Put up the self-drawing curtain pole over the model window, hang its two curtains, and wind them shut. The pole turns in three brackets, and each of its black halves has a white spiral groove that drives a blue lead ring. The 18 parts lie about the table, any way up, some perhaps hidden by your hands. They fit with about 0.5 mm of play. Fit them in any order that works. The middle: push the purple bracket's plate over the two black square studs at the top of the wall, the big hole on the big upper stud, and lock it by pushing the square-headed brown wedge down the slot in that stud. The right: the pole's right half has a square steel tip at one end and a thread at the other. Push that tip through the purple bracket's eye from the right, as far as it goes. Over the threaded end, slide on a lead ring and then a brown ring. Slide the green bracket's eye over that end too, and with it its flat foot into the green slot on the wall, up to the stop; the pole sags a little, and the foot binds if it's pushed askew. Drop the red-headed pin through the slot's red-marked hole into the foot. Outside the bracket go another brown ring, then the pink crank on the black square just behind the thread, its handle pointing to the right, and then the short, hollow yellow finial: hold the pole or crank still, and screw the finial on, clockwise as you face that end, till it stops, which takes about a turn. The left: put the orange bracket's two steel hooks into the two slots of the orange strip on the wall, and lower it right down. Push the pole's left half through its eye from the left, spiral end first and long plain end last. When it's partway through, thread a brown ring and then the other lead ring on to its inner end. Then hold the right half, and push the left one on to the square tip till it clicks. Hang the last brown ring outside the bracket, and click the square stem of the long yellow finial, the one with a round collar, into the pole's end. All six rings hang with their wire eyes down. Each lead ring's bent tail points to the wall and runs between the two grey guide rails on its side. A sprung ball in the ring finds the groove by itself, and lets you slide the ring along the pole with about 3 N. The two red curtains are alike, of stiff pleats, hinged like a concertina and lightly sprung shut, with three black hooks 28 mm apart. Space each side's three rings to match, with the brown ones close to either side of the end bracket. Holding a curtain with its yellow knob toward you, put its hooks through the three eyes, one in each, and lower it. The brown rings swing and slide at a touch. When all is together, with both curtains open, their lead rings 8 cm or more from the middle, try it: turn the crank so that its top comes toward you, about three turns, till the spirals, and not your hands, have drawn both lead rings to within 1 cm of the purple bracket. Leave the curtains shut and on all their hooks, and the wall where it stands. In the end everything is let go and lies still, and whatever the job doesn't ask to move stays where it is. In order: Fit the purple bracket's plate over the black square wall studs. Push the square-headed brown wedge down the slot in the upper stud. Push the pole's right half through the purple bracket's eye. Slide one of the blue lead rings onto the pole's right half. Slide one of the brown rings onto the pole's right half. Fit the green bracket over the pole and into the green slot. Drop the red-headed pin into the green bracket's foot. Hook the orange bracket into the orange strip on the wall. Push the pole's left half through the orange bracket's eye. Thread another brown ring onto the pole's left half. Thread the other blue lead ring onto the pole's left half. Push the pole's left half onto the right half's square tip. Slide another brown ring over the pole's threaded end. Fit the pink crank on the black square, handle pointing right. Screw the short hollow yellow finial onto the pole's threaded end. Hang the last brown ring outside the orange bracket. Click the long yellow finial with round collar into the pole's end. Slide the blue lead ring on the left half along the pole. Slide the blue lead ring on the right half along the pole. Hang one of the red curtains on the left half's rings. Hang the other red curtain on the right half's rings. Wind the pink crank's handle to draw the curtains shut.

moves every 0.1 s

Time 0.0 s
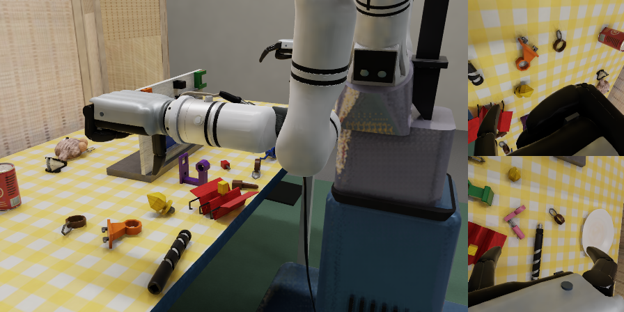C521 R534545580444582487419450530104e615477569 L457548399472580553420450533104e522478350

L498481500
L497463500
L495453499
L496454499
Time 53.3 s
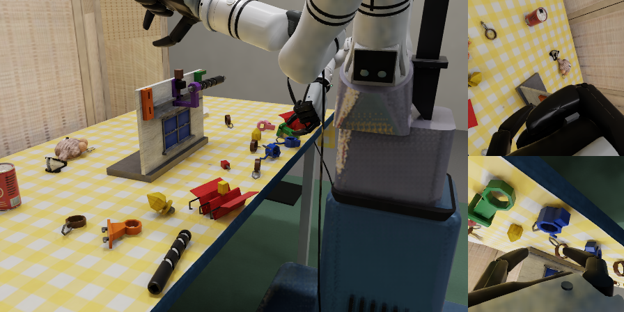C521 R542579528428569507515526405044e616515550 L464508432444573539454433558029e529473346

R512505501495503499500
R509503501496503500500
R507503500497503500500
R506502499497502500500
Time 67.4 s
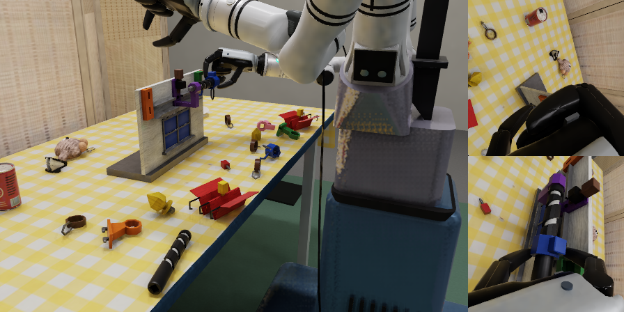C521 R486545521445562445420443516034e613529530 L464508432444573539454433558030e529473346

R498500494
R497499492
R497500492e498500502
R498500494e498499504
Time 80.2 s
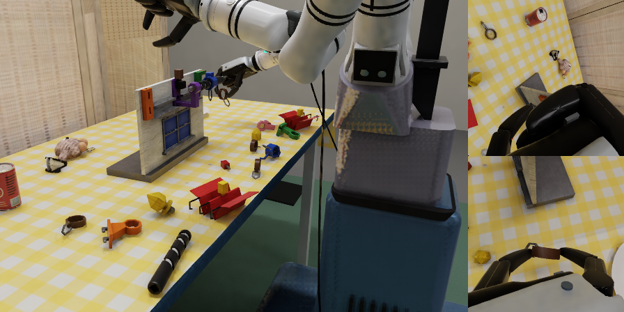C521 R492561563458580458421490561034e587486570 L464508432444573539454433558030e529473346

R503483478510488511490
R503482477510488511490
R504482477510488511490
R504481476510488512490
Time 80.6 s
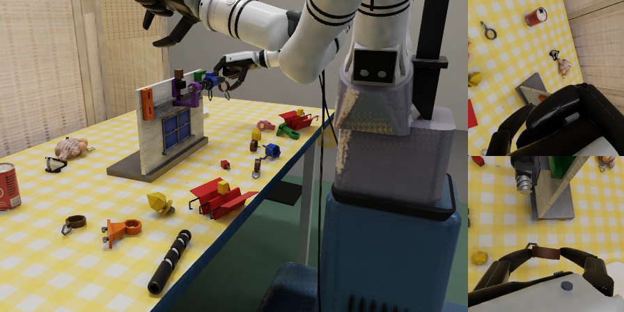C521 R493553553452579462415469543034e594490570 L464508432444573539454433558030e529473346

R505482477510488512490
R506482478510488512490
R504489484507493508490
R501495489503497503490
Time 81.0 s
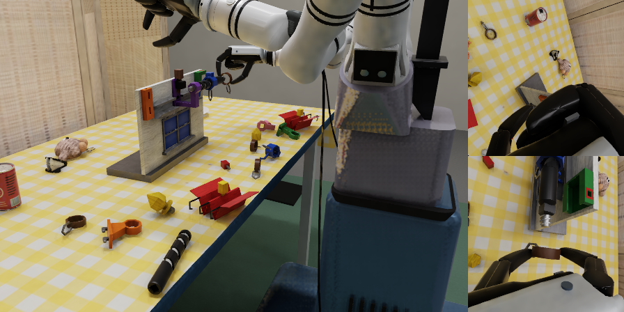C521 R495547546446576464416453527034e597493569 L464508432444573539454433558030e529473346

R499498492
R499498492501499502490
R499497491
R499498492501498502490
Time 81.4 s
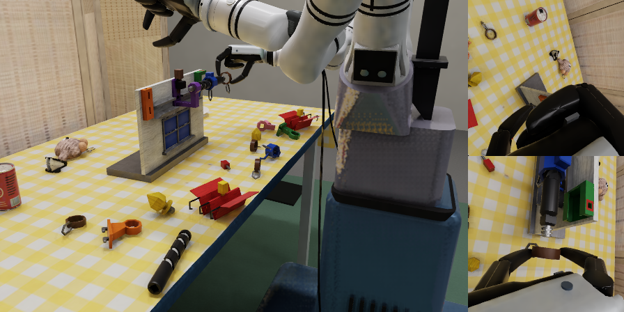C521 R494546543445576464416451525034e597494568 L464508432444573539454433558030e529473346

R499498493
R499500496
R499499498
hold
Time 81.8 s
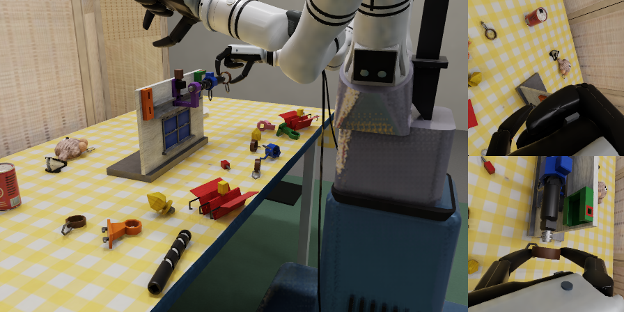C521 R494546541445575464416450524034e597495568 L464508432444573539454433558030e529473346

hold
R498500496
R497501494500501499490
R497500491
R496499491
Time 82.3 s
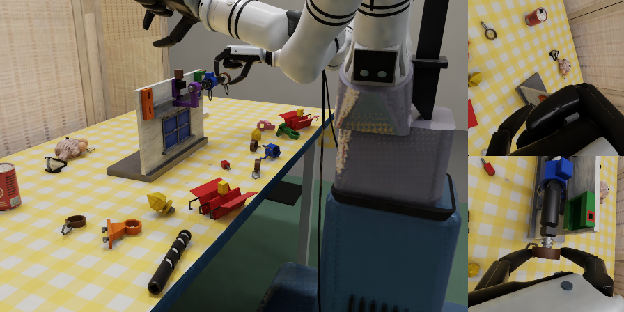C521 R493546539446576465416451524034e596496568 L464508432444573539454433558030e529473346

R496499490
R496499490
R496498491
R496499492
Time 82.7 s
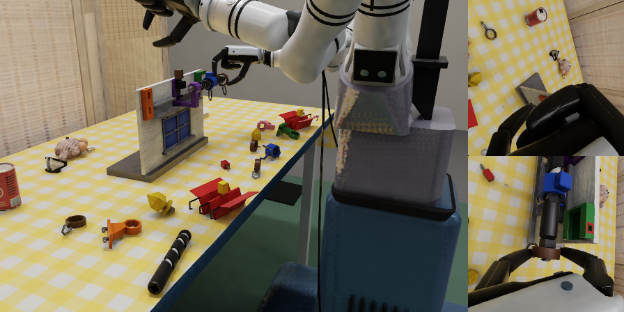C521 R492546536446576465416451524034e594498567 L464508432444573539454433558030e529473346

R497499494
R498499494
R497499493
R497499493
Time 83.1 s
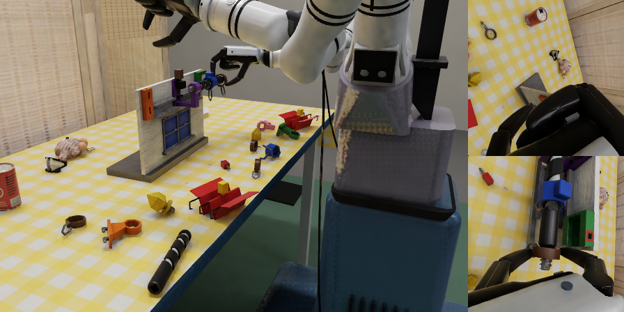C521 R491546533446576465416451524034e593499566 L464508432444573539454433558030e529473346

R498499496
hold
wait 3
R498499496501500503490
R496499491503500507490
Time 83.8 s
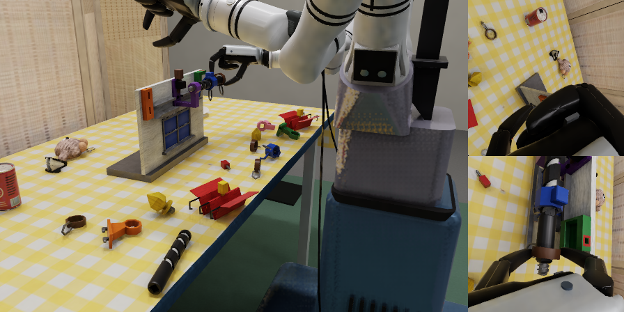C521 R490545532443574465418448524034e592502564 L464508432444573539454433558030e529473346

R497501488503500508490
R497501489503500508490
R497501491503500507490
R498501492503500506490
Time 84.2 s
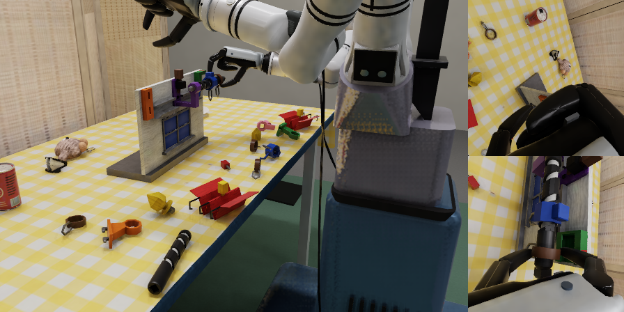C521 R488545528435569469424438521034e590509560 L464508432444573539454433558030e529473346

R498501492502500505490
R498500492502500505490
R498500492502500505490
R498500492502500505490
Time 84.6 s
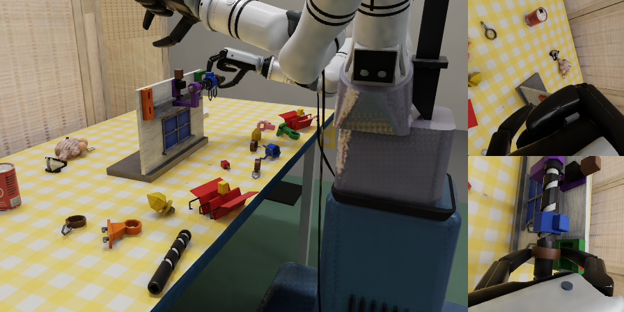C521 R487545525430565471429432520033e589514556 L464508432444573539454433558030e529473346

R499501494501500504490
R500501497
hold
hold
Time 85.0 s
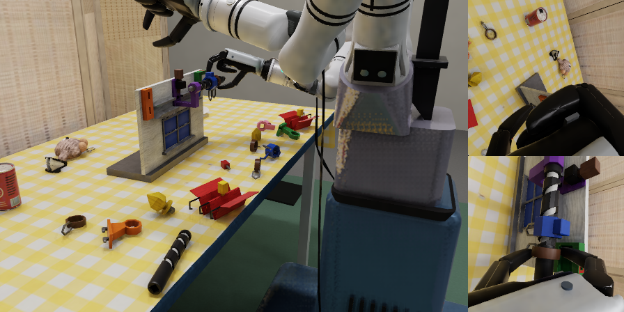C521 R487545524428563472431430520033e588515554 L464508432444573539454433558030e529473346

hold
R500500499500500500514
R500500500500500500506
hold
hold
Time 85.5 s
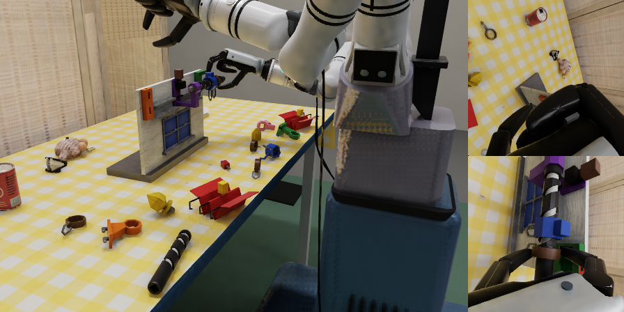C521 R487545524428563472431430520034e588515554 L464508432444573539454433558030e529473346

hold
hold
R501499500500500500515
R502499501500500500515
R502499501500500500508
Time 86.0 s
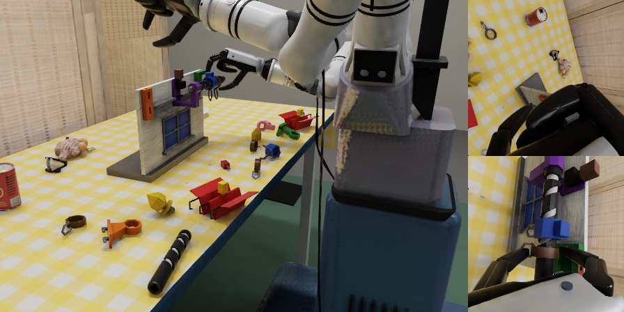C521 R487545524428563471431430520042e589515554 L464508432444573539454433558030e529473346

hold
R505496503
R509493505
R516486508
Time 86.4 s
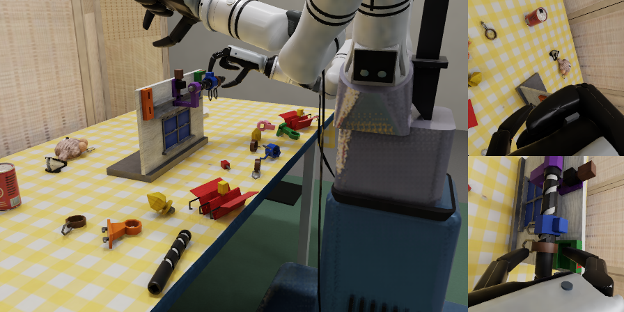C521 R490542525428563471431430520042e590514556 L464508432444573539454433558030e529473346

R522481509
R515487507
R505497503
hold
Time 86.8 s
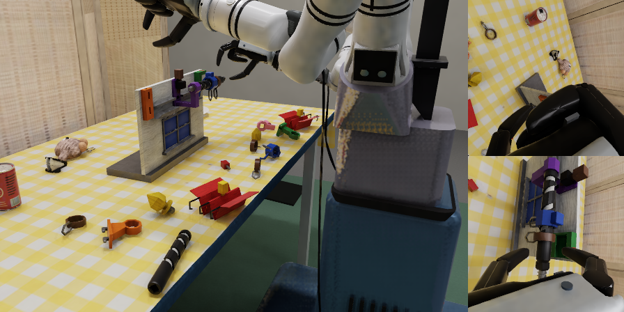C521 R495538527428563471431430520042e595510559 L464508432444573539454433558030e529473346

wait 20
R511510502506501497500
R522520504513503494500
R518515503509502496500
R518514503508502496500
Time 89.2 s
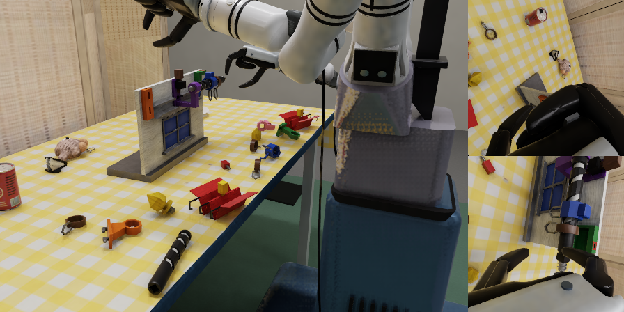C521 R501545528432571483427433512042e598510559 L464508432444573539454433558031e529473346

R523520506512504494500
R517515504508503496500
R517514503508502496500
R522519505512503494500
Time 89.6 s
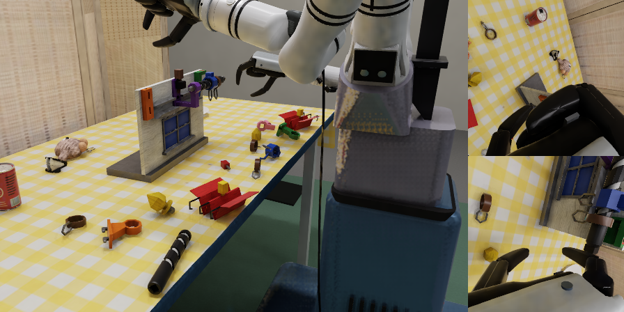C521 R510552530438578498422438504042e603511558 L464508432444573539454433558031e529473346

R517516503508502496500
R517515503508502496500
R523519505512503494500
R517515502508502495500
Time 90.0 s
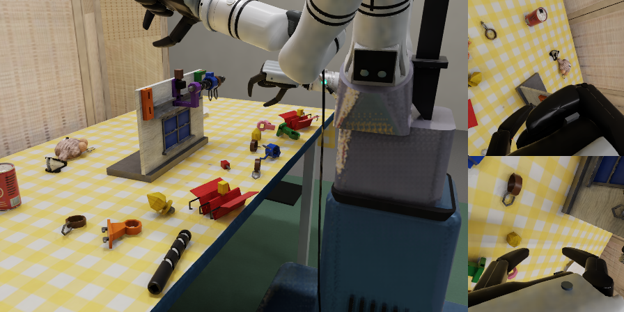C521 R518560532444582512417444497042e607513556 L464508432444573539454433558031e529473346

R517514503508503495500
R522518505512504494500
R516514502508502496500
R517513503508502495500
